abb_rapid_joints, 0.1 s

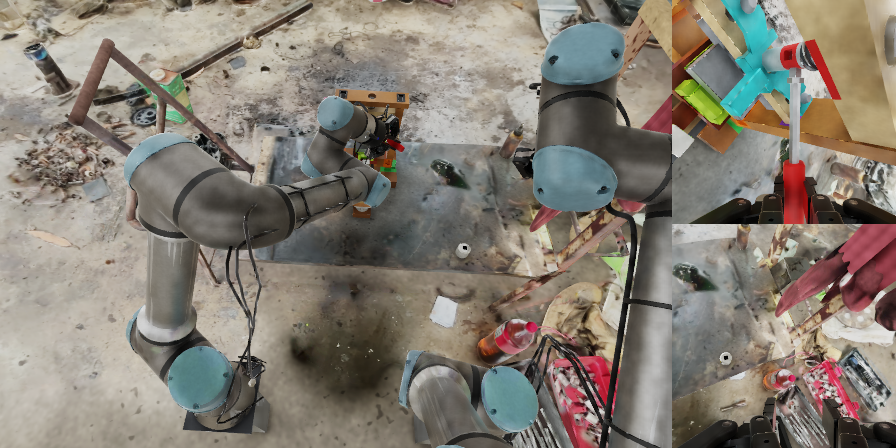R joints 79 -119 92 -78 -112 -172, 305 -329 499, 16 -41 -90, -40 -86 32, 41. L joints 53 -64 96 -167 -101 96, 666 -95 218, 43 -57 -70, 50 -50 71, 18. Camera -135 47 1015, 54 1 -84, 6 -100 2
T_ROB_R: MoveAbsJ [78.9,-119.0,91.9,-77.6,-111.7,-171.9], vmax, fine, tool0;
T_ROB_R: g_MoveTo 41.2;
T_ROB_L: MoveAbsJ [52.7,-63.8,96.2,-166.5,-101.2,95.5], vmax, fine, tool0;
T_ROB_L: g_MoveTo 18.0;

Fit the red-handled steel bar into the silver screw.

T_ROB_R: g_MoveTo 40.4;
T_ROB_L: MoveAbsJ [53.2,-63.6,95.8,-166.4,-101.4,95.8], vmax, fine, tool0;
T_ROB_L: g_MoveTo 0.0;
